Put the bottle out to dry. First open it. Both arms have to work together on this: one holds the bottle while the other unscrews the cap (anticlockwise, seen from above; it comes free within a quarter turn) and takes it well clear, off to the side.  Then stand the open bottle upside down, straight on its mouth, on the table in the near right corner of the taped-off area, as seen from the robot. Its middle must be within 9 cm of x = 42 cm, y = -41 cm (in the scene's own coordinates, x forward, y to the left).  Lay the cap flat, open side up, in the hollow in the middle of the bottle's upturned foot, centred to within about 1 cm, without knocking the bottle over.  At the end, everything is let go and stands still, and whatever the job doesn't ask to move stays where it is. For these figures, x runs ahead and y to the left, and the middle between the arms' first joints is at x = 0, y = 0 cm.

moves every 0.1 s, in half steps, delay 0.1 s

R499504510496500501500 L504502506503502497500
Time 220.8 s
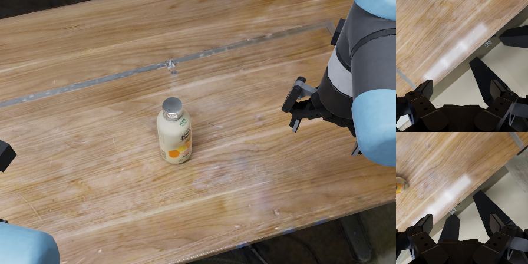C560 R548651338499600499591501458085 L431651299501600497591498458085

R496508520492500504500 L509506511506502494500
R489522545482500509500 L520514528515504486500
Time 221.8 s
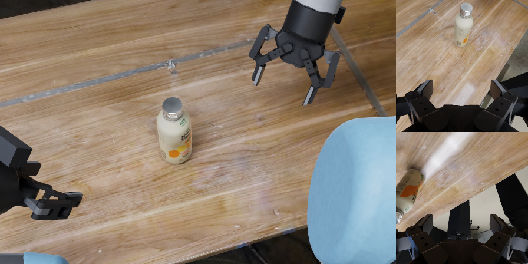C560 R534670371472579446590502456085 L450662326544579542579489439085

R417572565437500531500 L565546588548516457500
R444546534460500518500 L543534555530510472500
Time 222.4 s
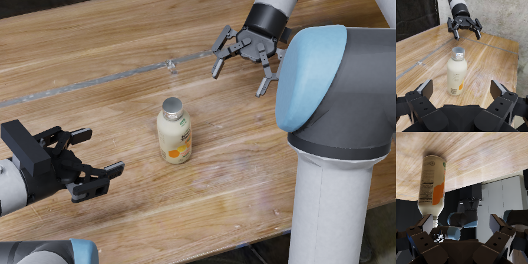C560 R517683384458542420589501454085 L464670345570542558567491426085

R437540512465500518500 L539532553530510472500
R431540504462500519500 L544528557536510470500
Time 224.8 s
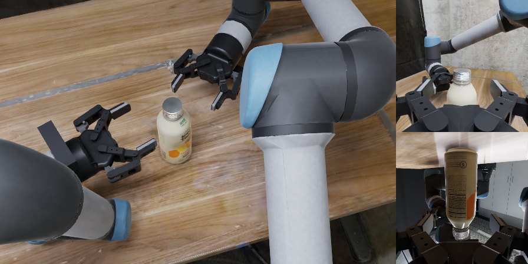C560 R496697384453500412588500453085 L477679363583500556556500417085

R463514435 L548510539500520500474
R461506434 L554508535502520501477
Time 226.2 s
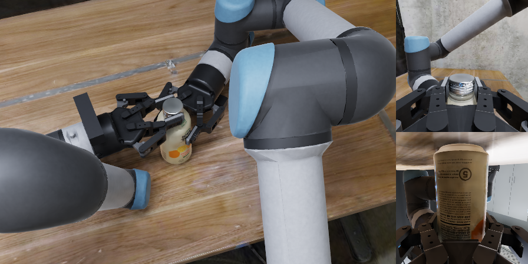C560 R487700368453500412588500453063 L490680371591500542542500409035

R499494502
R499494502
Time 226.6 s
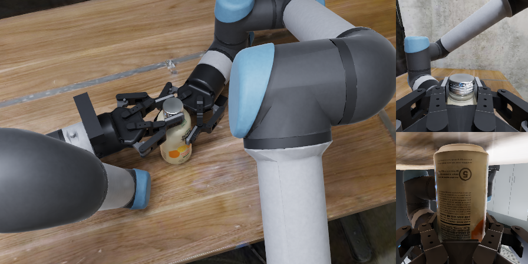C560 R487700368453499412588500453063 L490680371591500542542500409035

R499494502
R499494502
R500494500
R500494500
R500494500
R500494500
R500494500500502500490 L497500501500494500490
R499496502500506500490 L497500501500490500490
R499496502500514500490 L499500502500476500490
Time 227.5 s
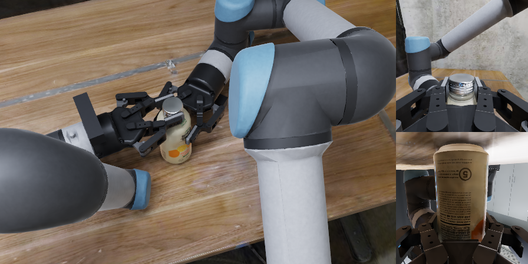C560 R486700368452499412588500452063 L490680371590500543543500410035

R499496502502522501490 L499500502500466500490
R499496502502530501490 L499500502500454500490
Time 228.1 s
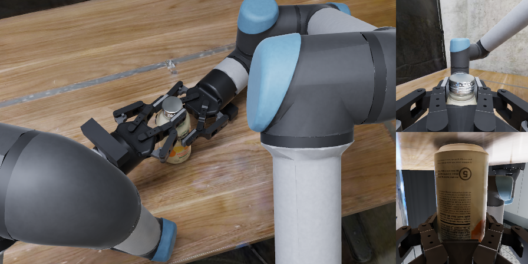C560 R486699368432499427573500432063 L489680372566499575575500434035

R499498504500536500490 L499502502500448500490
R499498502500536500490 L498504499497446501490
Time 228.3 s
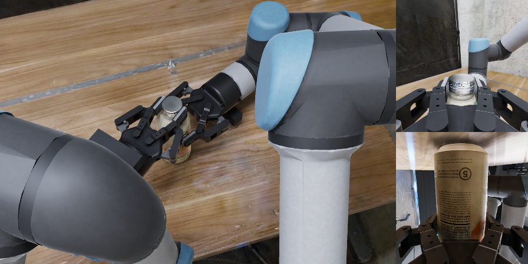C560 R485699369424500435565500424063 L489680372552499586586500448035

R499498502500534500490 L498504499497446501490
R501498503502532501490 L500504500497452501490
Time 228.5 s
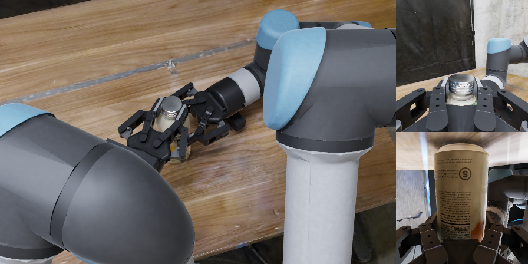C560 R485699369417499444556499417063 L489680372536499593593500464035

R501498504503528499490 L499504502500458500490
R501498503503520499490 L500504500497470501490
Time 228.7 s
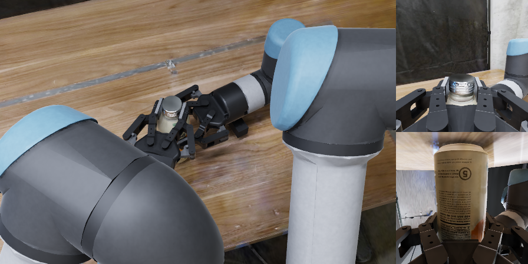C560 R485699369412499453547499412063 L488679372521499598598499479035

R501496503500512500490 L500506500497478501490
R504496501 L502502501497492503490
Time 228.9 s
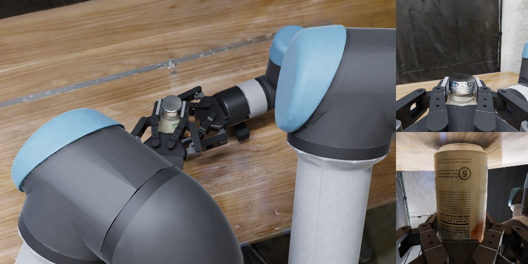C560 R485699369409500458542499409063 L488679372511499599599499488035

R504496501 L502498501
R503498503 L502490501
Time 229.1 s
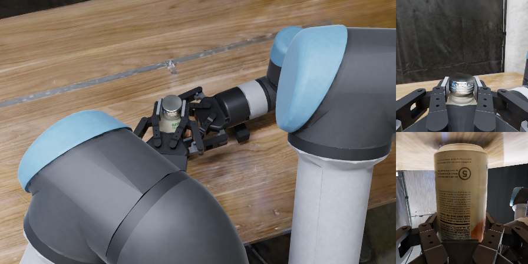C560 R485699369409500459541499409063 L488678372509499600600499491035

L500480500
L499472497
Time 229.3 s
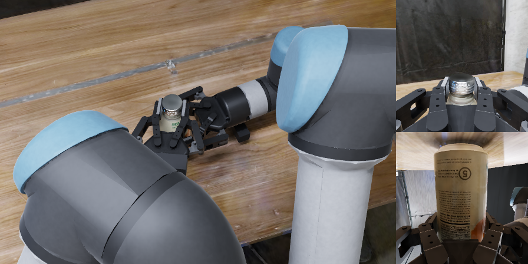C560 R485699369409499459541499409063 L488678372509500600600500491035

L497470495500502500490
L487474481500510500490
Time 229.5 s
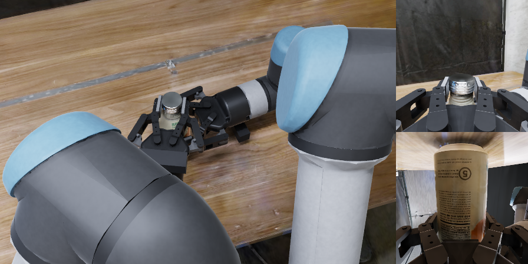C560 R485699369409499459541499409063 L488675372509500600600500491035

L479478470500516500490
L460484444501526498490
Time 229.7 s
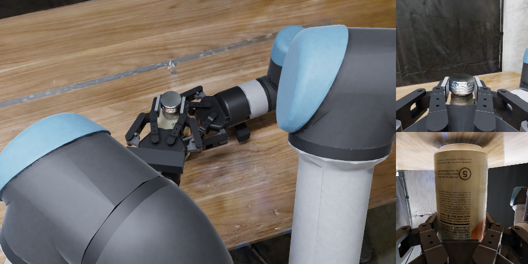C560 R485699369409500459541499409063 L487674370513501599599500487035

L450488428503534499490
L443492419503538499490
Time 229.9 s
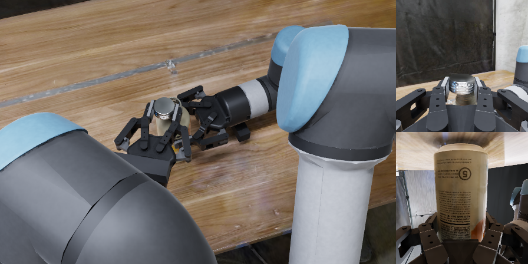C560 R485699370409500459541499409063 L484673365521501598598500479035

L446492423502538501490
L458494442500528500490
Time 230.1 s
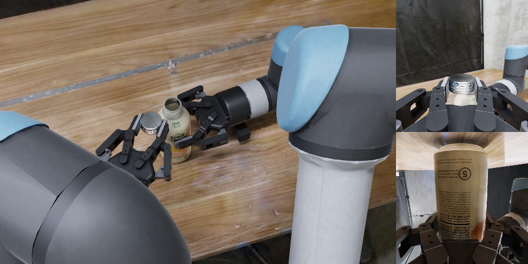C560 R485699370409500459541499409063 L479673357534500594594500466035

L470494458500520500490
L485494482503508499490
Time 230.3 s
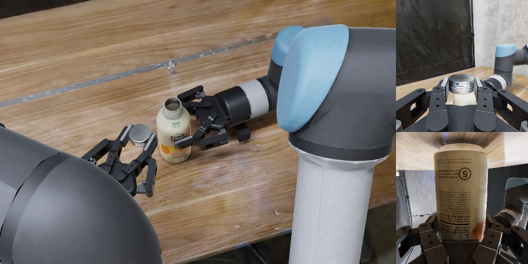C560 R485699370409500459541500409063 L476673352542501591591500458035

L490492492
L496494499
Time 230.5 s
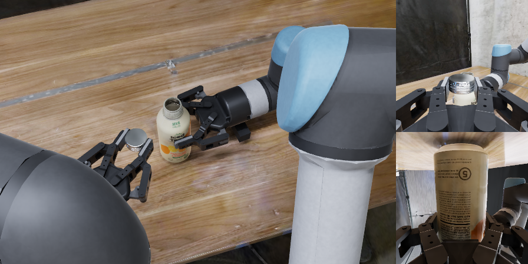C560 R485699370409500459541500409063 L475673350545501590590500455035

L498494499
L498494499
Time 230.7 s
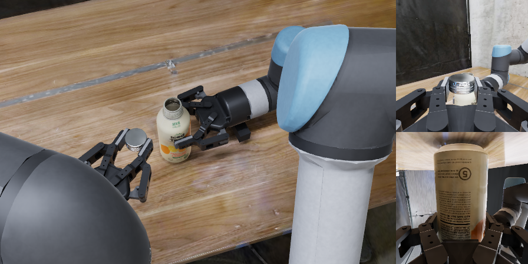C560 R485699370409500459541500409063 L474672350544500590590500456035

L497496501
L497496501
L498496499
L498496499
L498496499
L497496501
L497496501
L499496502
L500496500
L500496500
L500496500
L499496502
L500496500
R501494498 L502496501496502492490
R503486499 L506496502492502485490
R517474499485504493490 L513496504484506467490
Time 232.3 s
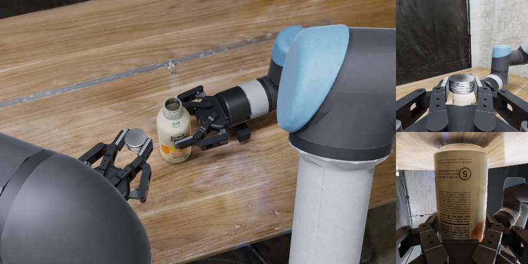C560 R485698369409500459541499409063 L475672350545500589589497455035

R529466501471508486490 L520496504476510454490
R554464501444516477490 L530496506462516430490
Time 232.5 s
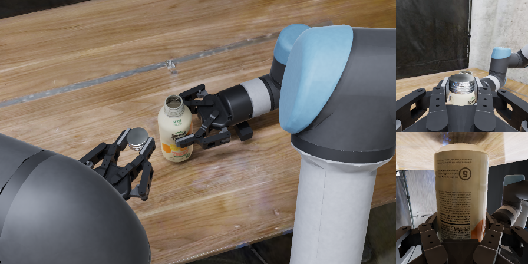C560 R487696369408500460539494408063 L476672351547500588588485454035

R571466503429520474490 L535496508452518416490
R596478503403526469490 L541496510441520406490
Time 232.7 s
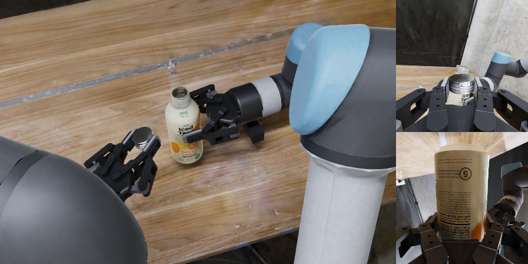C560 R492693369406500465534475409063 L479672351551500586579460453035

R607490502388528469490 L543498510435520404490
R616498501377528471490 L544500508429522404490
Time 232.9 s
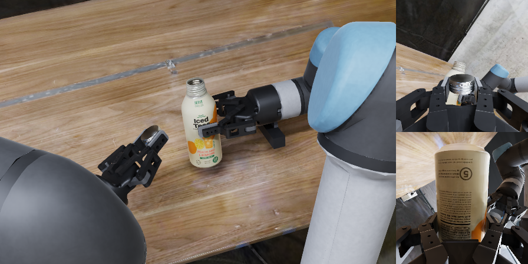C560 R501691370404499473523445420063 L483672352557500582559430459035

R618498502377528477490 L544498508428520406490
R618498502377530484490 L544500508423522411490
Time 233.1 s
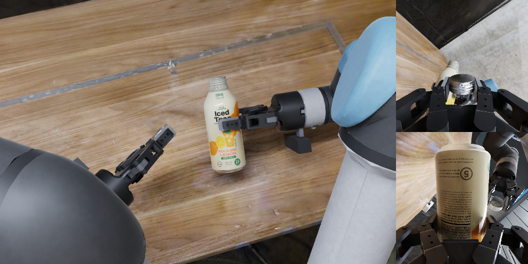C560 R511691370402499483510416446063 L487672352563500578532409475035

R618498502375530488490 L545500511421522414490
R618498502375530496490 L545500511416522417490
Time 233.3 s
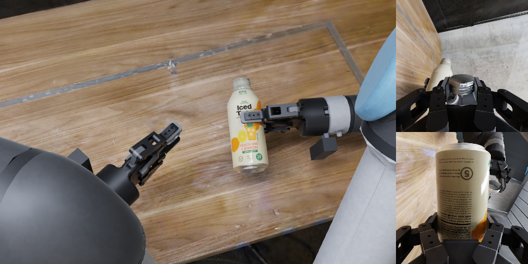C560 R522691370400500493502402482063 L491672353568500573503400498035

R618498502373530501490 L543498510416520419490
R618506502374530510490 L544500508410520421490
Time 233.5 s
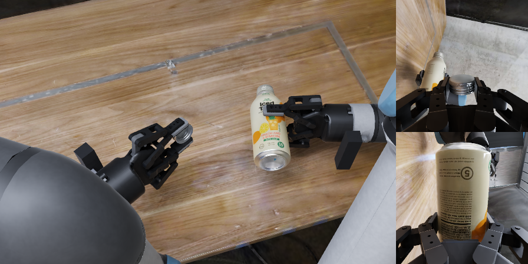C560 R533691370400500502501403523063 L496672354573500568477406525035

R618512502375530515490 L544500508409522425490
R616522501379528520490 L541500510409522431490
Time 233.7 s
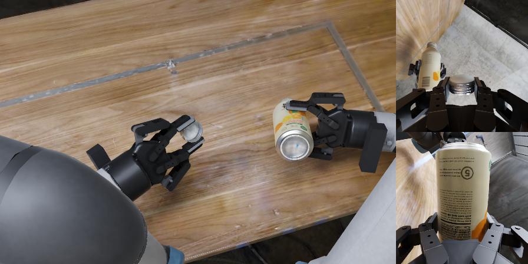C560 R544692370401499512508419559063 L500672355578500563458425552035

R613528502382528524490 L539500509412520436490
R594532502401524526490 L533500507424516449490
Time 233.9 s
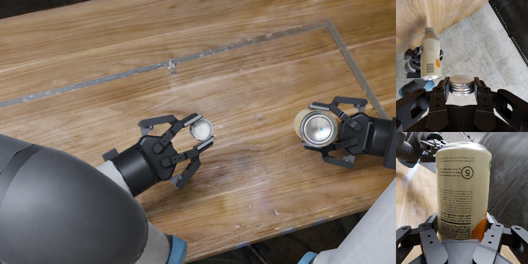C560 R555694370402500522519448583063 L504672355582500557449454573035

R580532502418520525490 L527500507438514460490
R551524500447512518490 L517500506460510476490
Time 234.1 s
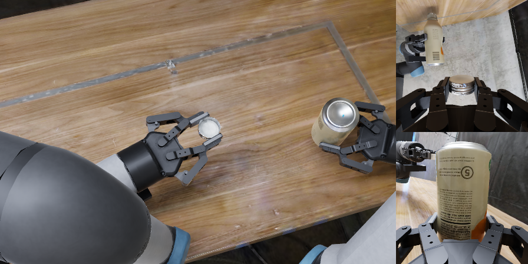C560 R564696370404500530529478593063 L507672356585500553448481583035

R536518500465508511490 L511502504472506484490
R515510501485504506490 L506502502487502494490
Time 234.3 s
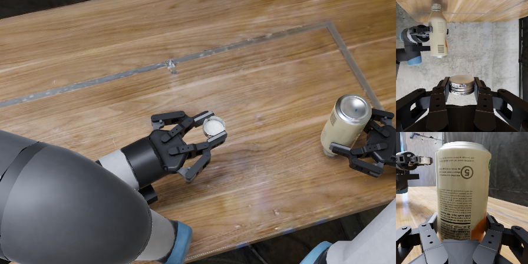C560 R568699370406500533533495594063 L508672356587500550450496586035

R506506500493502502490 L501502503495500496490
hold
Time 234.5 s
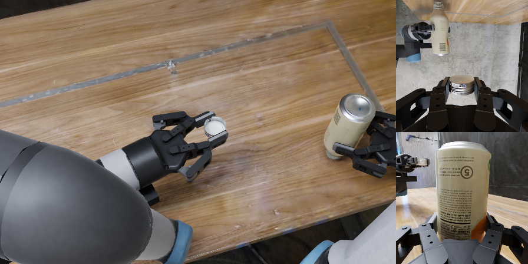C560 R570699370406500534534500594063 L509672356587500550450500587035

hold
hold
